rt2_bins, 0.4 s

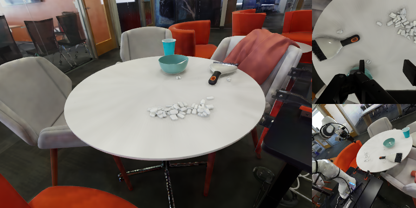R 374 39 412, 19 -8 -98, 16 99 -5, 63. Camera 184 625 371, 60 -58 -55, -73 -68 -7

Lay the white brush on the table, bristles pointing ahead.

0 144 108 89 130 127 91 73
